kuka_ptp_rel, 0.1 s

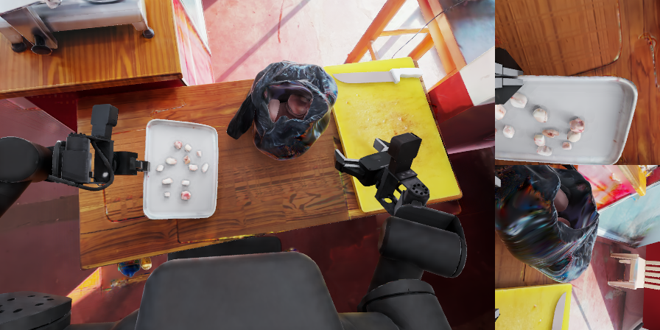R joints 21 -12 -27 -152 0 71 41, 364 -322 225, 79 23 -56, 28 -96 0, 107. L joints -11 66 -22 -117 132 55 53, 324 225 132, 15 -34 -93, -6 -94 33, 3. Camera 150 8 859, 24 -9 -97, -2 -100 9

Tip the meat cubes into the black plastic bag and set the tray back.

L: PTP_REL {A1 -3.27, A2 -1.47, A3 -1.61, A4 1.24, A5 2.43, A6 1.09, A7 3.02}
L: GRIP(0.0)
